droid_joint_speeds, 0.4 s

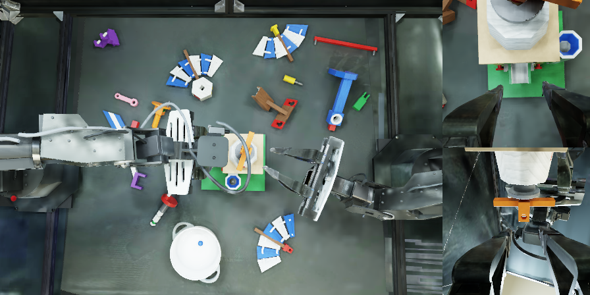R joints 15 -8 65 -139 64 -21, 25 -87 206, 35 94 0, -94 35 0, 27. L joints 7 0 26 -5 33 9, 40 35 125, 1 -52 -86, -100 0 -1, 42. Camera 2 -4 694, 9 2 -100, 1 -100 -2

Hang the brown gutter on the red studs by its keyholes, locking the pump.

[0.00, 0.00, 0.00, 0.00, 0.00, 0.00, 0.54, 0.00, -0.01, 0.00, 0.00, 0.01, 0.00, 0.29]
